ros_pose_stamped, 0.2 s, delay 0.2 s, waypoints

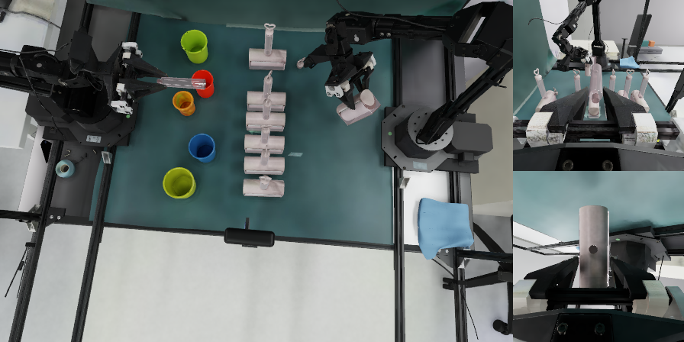R 57 -259 123, -56 -46 -69, 75 -64 -17, 45. L 0 220 263, 0 -100 0, -100 0 2, 19. Camera -315 -9 901, 20 1 -98, 8 -100 1
right_pose: {position: {x: 0.0567, y: -0.2594, z: 0.1229}, orientation: {x: 0.821, y: 0.414, z: -0.384, w: 0.088}}
right_gripper: {position: 0.0452}
left_pose: {position: {x: 0.0004, y: 0.2200, z: 0.2632}, orientation: {x: 0.505, y: -0.497, z: 0.495, w: 0.503}}
left_gripper: {position: 0.0194}

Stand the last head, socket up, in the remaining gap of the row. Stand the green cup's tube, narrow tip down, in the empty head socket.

right_pose: {position: {x: 0.0645, y: -0.2417, z: 0.1334}, orientation: {x: 0.822, y: 0.497, z: -0.280, w: -0.016}}
right_gripper: {position: 0.0000}
left_pose: {position: {x: 0.0008, y: 0.2204, z: 0.2631}, orientation: {x: 0.507, y: -0.497, z: 0.492, w: 0.504}}
left_gripper: {position: 0.0000}
